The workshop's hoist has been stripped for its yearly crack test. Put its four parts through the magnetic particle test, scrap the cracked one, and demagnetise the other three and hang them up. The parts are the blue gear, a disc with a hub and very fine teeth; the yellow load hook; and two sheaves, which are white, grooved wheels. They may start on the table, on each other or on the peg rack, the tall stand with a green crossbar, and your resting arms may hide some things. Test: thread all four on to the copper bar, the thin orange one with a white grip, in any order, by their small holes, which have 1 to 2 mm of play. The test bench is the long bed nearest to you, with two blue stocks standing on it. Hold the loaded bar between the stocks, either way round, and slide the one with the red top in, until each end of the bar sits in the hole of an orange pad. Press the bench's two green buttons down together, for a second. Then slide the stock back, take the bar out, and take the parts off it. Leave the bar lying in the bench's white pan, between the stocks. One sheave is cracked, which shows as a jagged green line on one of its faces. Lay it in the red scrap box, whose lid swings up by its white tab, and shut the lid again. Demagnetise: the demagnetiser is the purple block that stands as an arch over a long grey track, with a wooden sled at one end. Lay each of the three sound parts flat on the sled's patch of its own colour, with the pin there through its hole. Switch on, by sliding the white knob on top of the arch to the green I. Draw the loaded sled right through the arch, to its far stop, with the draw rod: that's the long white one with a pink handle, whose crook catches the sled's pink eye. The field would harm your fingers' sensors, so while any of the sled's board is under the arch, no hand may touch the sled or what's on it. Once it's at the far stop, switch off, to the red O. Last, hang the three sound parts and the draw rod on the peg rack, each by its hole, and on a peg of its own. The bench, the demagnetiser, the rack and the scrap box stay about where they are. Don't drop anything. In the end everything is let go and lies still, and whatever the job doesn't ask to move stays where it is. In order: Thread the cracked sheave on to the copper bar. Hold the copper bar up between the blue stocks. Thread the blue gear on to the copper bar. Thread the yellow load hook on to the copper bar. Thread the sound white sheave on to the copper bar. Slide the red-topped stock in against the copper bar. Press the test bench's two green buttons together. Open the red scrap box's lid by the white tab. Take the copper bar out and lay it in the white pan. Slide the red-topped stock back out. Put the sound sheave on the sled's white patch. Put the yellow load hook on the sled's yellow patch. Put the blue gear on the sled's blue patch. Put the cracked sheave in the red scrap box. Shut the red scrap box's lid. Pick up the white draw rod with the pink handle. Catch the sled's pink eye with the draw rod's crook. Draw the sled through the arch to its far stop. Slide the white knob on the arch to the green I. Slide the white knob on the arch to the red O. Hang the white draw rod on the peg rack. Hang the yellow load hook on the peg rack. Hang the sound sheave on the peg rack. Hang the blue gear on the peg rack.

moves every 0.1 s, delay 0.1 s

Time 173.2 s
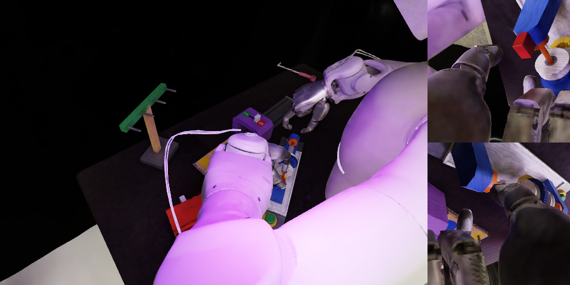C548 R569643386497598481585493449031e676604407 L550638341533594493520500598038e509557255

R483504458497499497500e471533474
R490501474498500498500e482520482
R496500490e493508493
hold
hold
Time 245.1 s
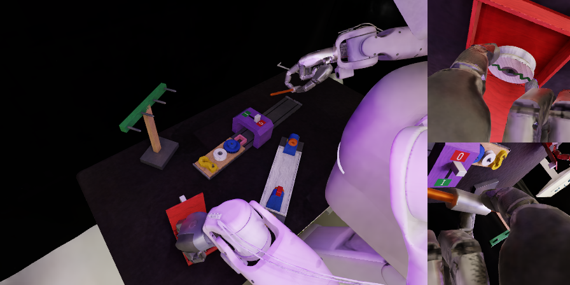C548 R569619415458582461559492420014e689575417 L493660307499600505400500495044e575611240

L500504500
L500505499
L500504500
L500504500
L500504500
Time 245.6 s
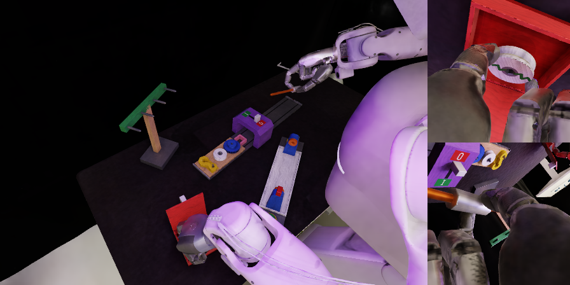C548 R569619415458582461559492420014e689575417 L493662307499600505400500495044e575610240

L500503500
L500503500
L500503500
L500503500
L500503500e495498498
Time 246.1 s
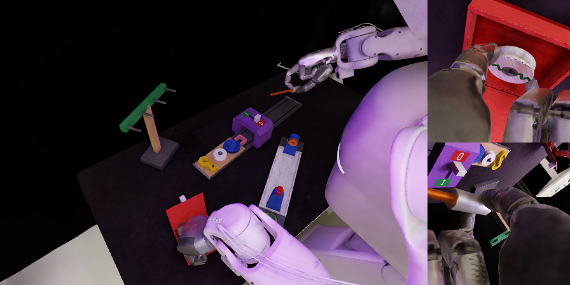C548 R569619415458582461559492420014e689575417 L493664307499600505400500495044e575610239

L500503500e495498497
L500504499
L500504500
L500503500
hold
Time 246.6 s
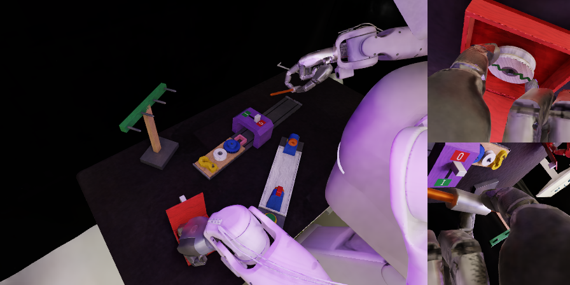C548 R569619415458582461559492420014e689575417 L493665307499600506400499495044e574610239

hold
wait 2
L500501500499501499514
L500501500499501499512
L500501500500500499510
hold
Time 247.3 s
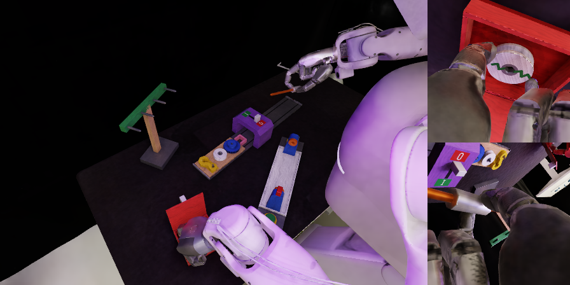C548 R569619415458582461559492420014e689575417 L493666307500600505400500495050e574610239

hold
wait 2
L500481500
L500463499
L500459498
L501459499
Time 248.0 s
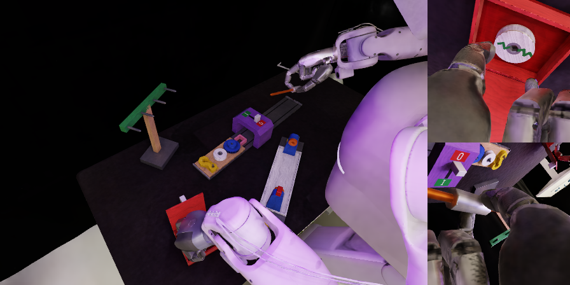C548 R569619415458582461559492420014e689575417 L493655307500600505400501496051e574610239

L500477500
L499495500
hold
hold
L500500500500500500510
L500500500500500500510
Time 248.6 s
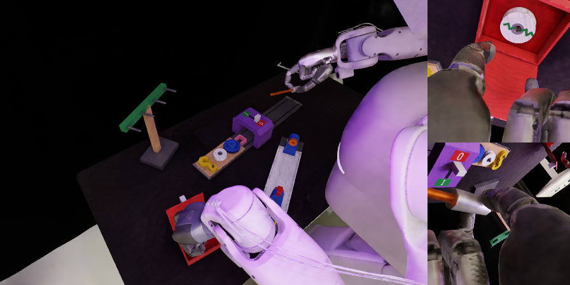C548 R569619415458582461559492420014e689575417 L493647307500600505400501495056e573610239

L500500500500500500505
hold
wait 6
L497496500501502501500e497497496
L490483503503508503500e486489488
L485469509505515505500e475480481
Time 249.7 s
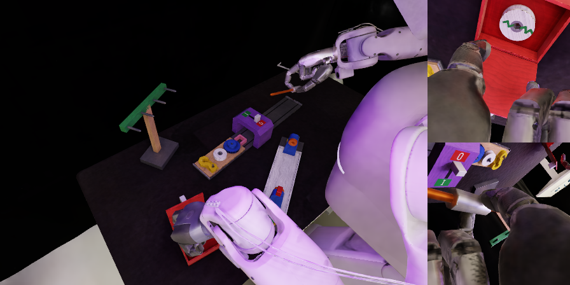C548 R569619415458582461559492420014e689575417 L491644307499600507400499501060e570607237

L485461514506518505500e469475480
L490462516505518504500e471476484
L496474512503513503500e481483491
L499490505501505502500e493493496
hold
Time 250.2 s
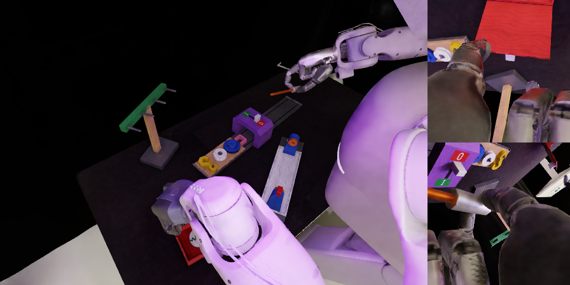C548 R569619415458582461559492420014e689575417 L486629313495599515404491525060e559598230

hold
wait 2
L500502505500503499500e494499501
L501507516500510496500e479494502
L502511525500517492500e463486503
L500512527498521490500e452477506
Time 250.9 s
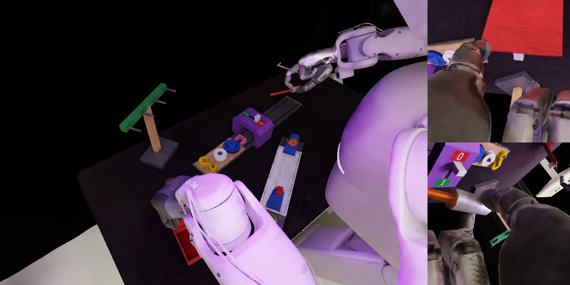C548 R569619415458582461559492420014e689575417 L487631318502599515407496536060e553595230

L497510521496522490500e447469509
L493505512495520491500e452464510
L488499503495516493500e459464511
L487495498495512495500e470468510
L491495497497507497500e483480507
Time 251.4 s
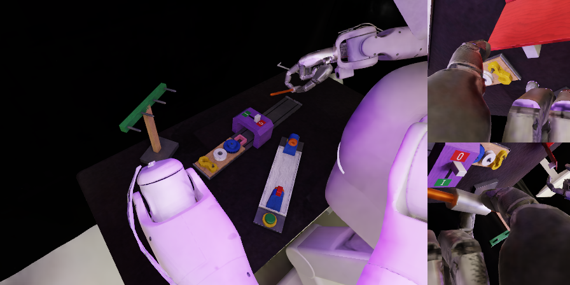C548 R569619415458582461559492420014e689575417 L484635325523597503426515565060e530580234

L496497499e494493502
hold
hold
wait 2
L501506499
L502512498
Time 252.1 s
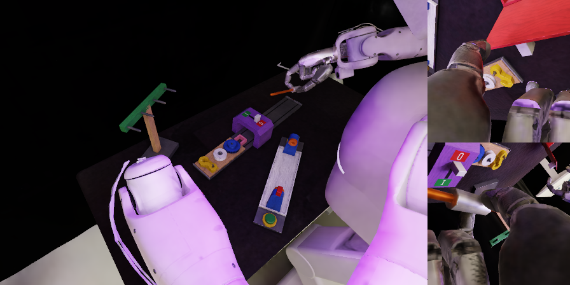C548 R569619415458582461559492420014e689575417 L482634325524597501429517568060e526576236

L502513497
L502513496
L501510497
L503507494
L506505491
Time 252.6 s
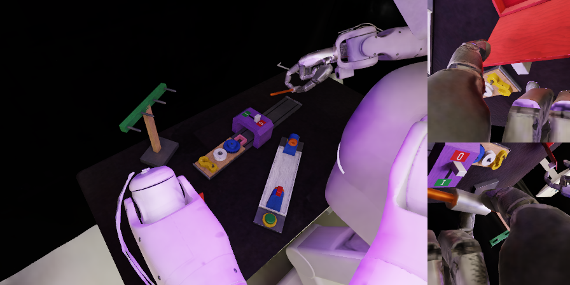C548 R569619415458582461559492420014e689575417 L483640322524597501429517568060e528577235

L508506489
L505505492
L505501492
L506497490
L507497488
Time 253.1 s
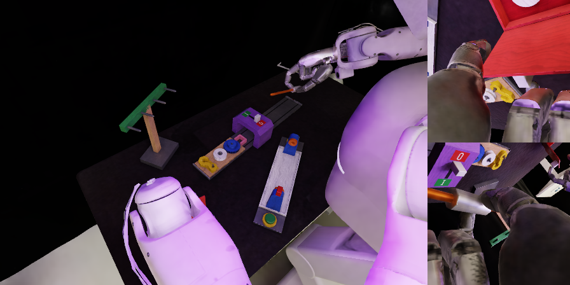C548 R569619415458582461559492420014e689575417 L486641318524597501429517568060e532578231

L507497488
L505498491
L506499491
L507499489
L508500488
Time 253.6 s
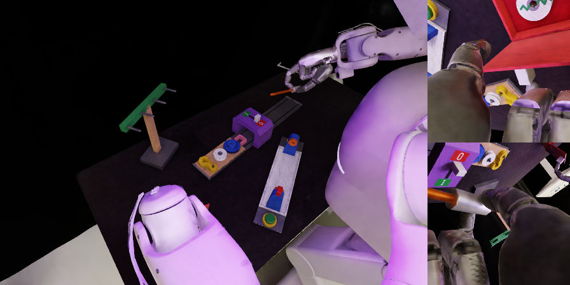C548 R569619415458582461559492420014e689575417 L490640312524597501429517568060e538578227

L508500487
L505501491
L505502491
L506503489
L507504488e509494494
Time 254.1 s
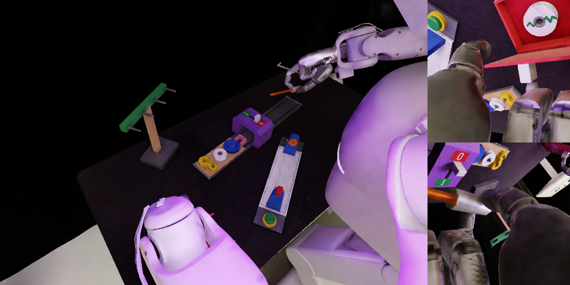C548 R569619415458582461559492420014e689575417 L493640307524597501429517568060e543578224

L507503488e508493493
L505503492
L505504493
L506506491
L506507490
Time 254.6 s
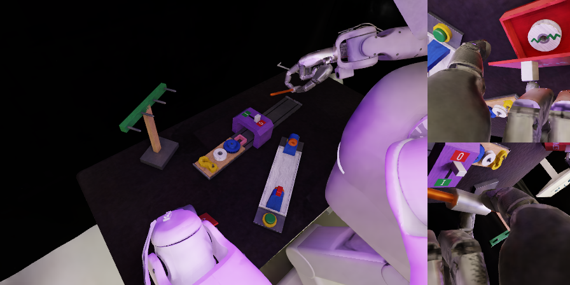C548 R569619415458582461559492420014e689575417 L496642302524597501429517568060e548576222

L505506491
L504505492e502491496
L503503495e499490497
L502503496
L503505496
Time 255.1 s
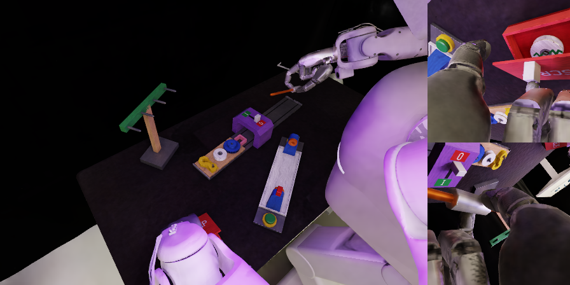C548 R569619415458582461559492420014e689575417 L498645298524597501429517568060e550574220

L503506495
L502505495
L502504496
L502504496e498493499
L502504496e497491499
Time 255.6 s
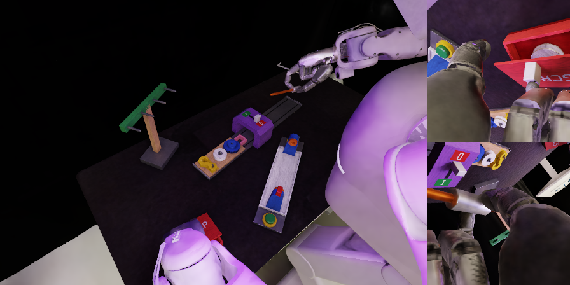C548 R569619415458582461559492420014e689575417 L499647296524597501429517568060e552573219

L502503497
L501503498
L501503498
L501503497
L501503497
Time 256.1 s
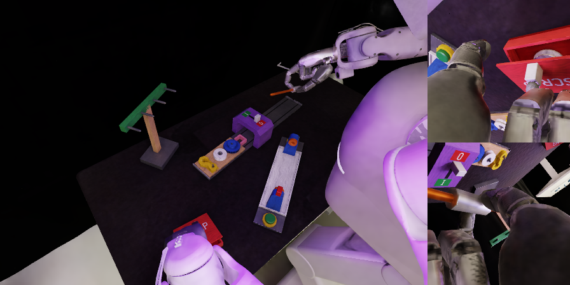C548 R569619415458582461559492420014e689575417 L500649295524597501429517568060e551571219

L501503498
L501503498
L501503498e497494500
L501504497e496493500
L501503497
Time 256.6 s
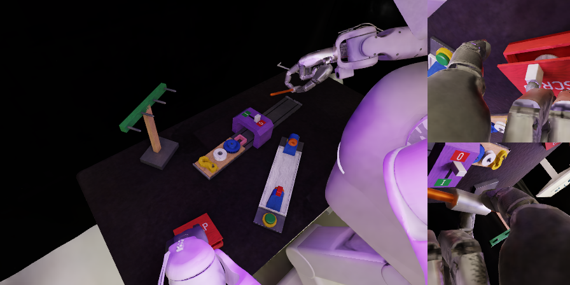C548 R569619415458582461559492420014e689575417 L501650294524597501429517568060e551570219

L501503498
L501503499
hold
hold
hold
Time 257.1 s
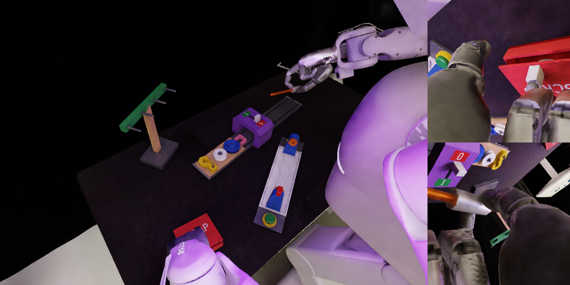C548 R569619415458582461559492420014e689575417 L501651293524597501429517568060e551570219

hold
L500501499
L500503498
L501503498
L501503499
L501503499
L500503499
L500503499e496496501
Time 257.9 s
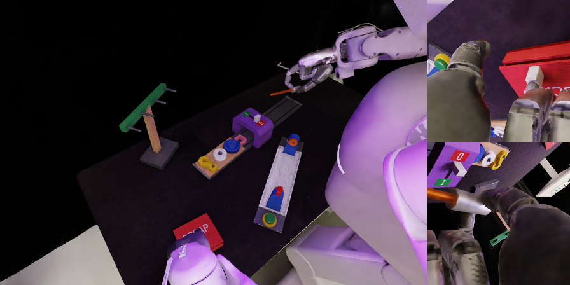C548 R569619415458582461559492420014e689575417 L501653293524597501429517568060e551569219

L500503499e495495501
L501504498
L501503499
hold
hold
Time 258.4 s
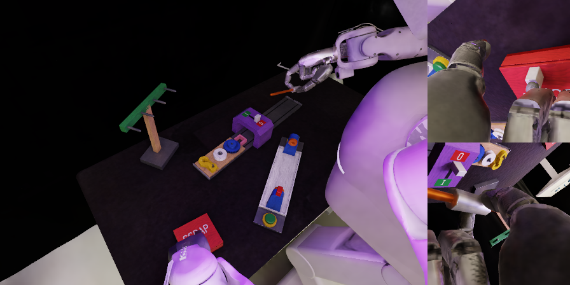C548 R569619415458582461559492420014e689575417 L502654292524597501429517568060e550568219

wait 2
L500488499
L500475500
L501472500
L501473499
L502485499
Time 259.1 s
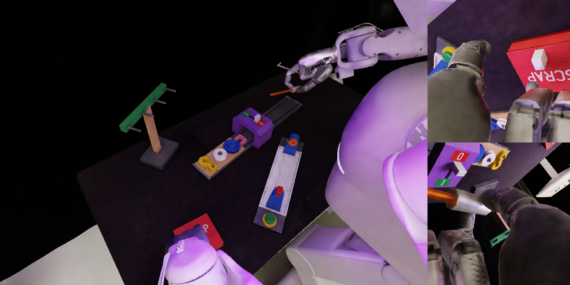C548 R569619415458582461559492420014e689575417 L501643292524597501429517568060e553567217

L502497500
hold
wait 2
R498501497500499499490e496500502
R491503489498496498490e488502506
R482506477495493496490e476503511
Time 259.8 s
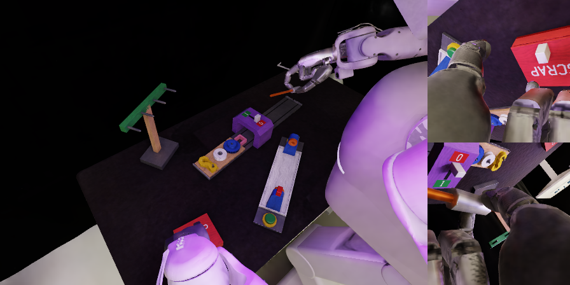C548 R567620413461583459561490421014e684575418 L502642292524597501429517568060e555566217

R476508465494490493490e465502514
R474510456494488491490e456499515
R475511449495485489490e448493515
R479512447498483486490e441487512
R485514449501482483490e438481507
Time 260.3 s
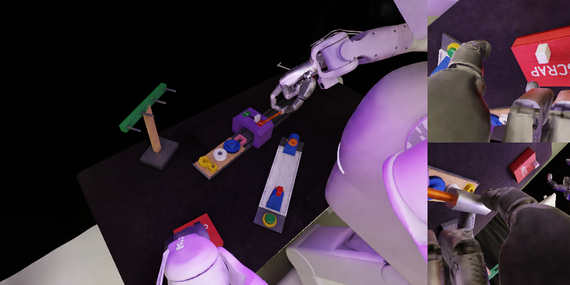C548 R555626388490583446574470440014e661572424 L502642292524597501429517568060e555566217

R492516454505482482490e437475502
R499516462508483481490e439470495
R504515473511485481490e444468489
R507514483513487483490e451468485
R508511492513490485490e459471483
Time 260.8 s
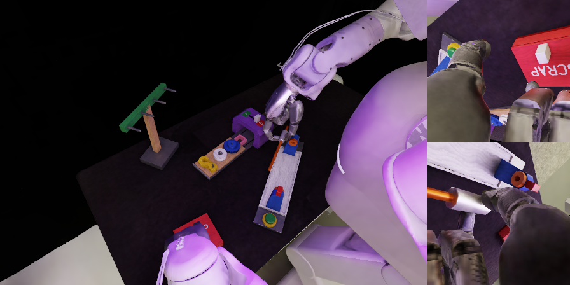C548 R555635371535586463575451456014e632558421 L502642292524597501429517568060e555566217

R507508499512492488490e468475483
R505505501510494492490e477481486
R503503501506497495490e487489491
Re495496497
hold
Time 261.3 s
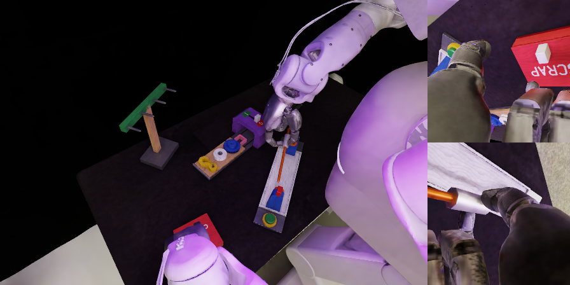C548 R558637371549585479572448455014e619549415 L502642292524597501429517568060e555566217

hold
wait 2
R500506501
R500512501
R500513500e491493493
R500513500e489489491
